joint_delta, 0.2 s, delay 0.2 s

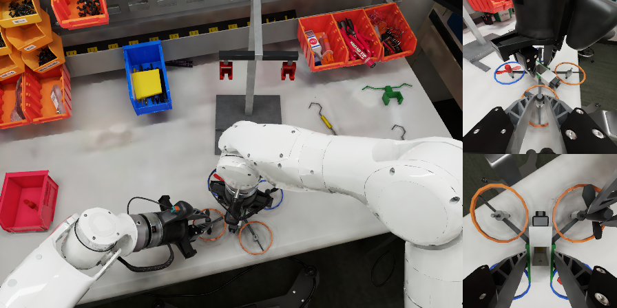R joints 49 -92 -56 -93 53 -13 51, 398 -4 41, 1 1 -100, 48 87 2, 39. L joints -49 -17 60 -121 -71 17 -34, 367 87 68, 18 -71 -68, -96 -26 2, 14. Camera 85 87 916, 46 -10 -88, -22 -98 0

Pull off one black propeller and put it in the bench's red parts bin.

R500500498500498502502461 L419558502517509609449486
